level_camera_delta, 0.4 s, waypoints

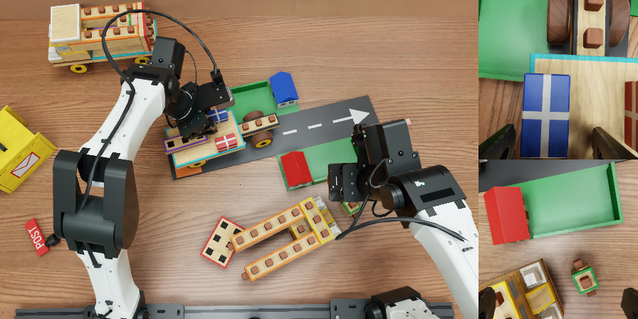R 223 745 228, -10 93 35, 99 8 7, 87. L -63 808 382, 47 88 12, 34 -5 -94, 54. Camera 899, 0 94 34, 100 0 0

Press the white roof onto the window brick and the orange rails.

R596531462483601517501 L493436503507502499502
